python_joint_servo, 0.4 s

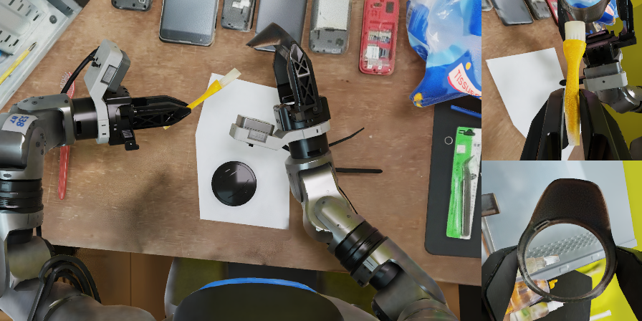R joints -18 -7 44 12 -62 25 -37, 321 -23 117, 95 22 24, -19 -20 96, 68. L joints -30 55 -7 6 -57 68 -56, 252 108 111, 14 -92 -36, -49 -38 79, 11. Camera 168 3 878, 3 4 -100, 0 -100 -4
right.servo_j([-0.315, -0.130, 0.764, 0.213, -1.084, 0.443, -0.641])
right.gripper.move(0.068)
left.servo_j([-0.532, 0.951, -0.116, 0.113, -1.002, 1.181, -0.974])
left.gripper.move(0.011)

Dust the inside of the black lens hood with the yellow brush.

right.servo_j([-0.345, -0.133, 0.773, 0.256, -1.126, 0.467, -0.656])
right.gripper.move(0.027)
left.servo_j([-0.611, 0.861, -0.125, 0.177, -1.029, 1.239, -0.919])
left.gripper.move(0.000)
